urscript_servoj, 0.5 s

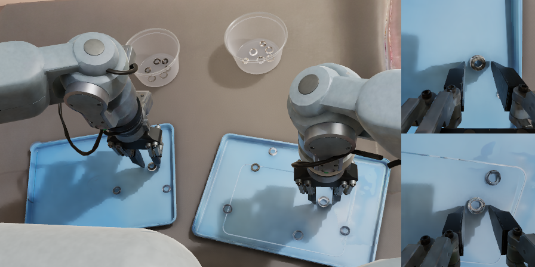R joints 4 37 -73 105 140 -27 60, 351 -215 18, -1 0 -100, 0 -100 0, 27. L joints -1 -56 65 -92 -146 25 -69, 414 94 18, 0 0 -100, 0 -100 0, 28. Camera -3 -199 860, 49 21 -85, 11 -98 -18
servoj([0.0718, 0.6381, -1.2788, 1.8407, 2.4384, -0.4723, 1.0398]) # right
rq_move(186) # right
servoj([-0.0136, -0.9776, 1.1339, -1.6005, -2.5523, 0.4351, -1.2048]) # left
rq_move(184) # left

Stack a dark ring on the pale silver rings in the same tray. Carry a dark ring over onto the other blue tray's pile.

servoj([0.1008, 0.6212, -1.2708, 1.8627, 2.4708, -0.4867, 1.0643]) # right
rq_move(182) # right
servoj([-0.0301, -0.9901, 1.1210, -1.6505, -2.5905, 0.3970, -1.2608]) # left
rq_move(183) # left
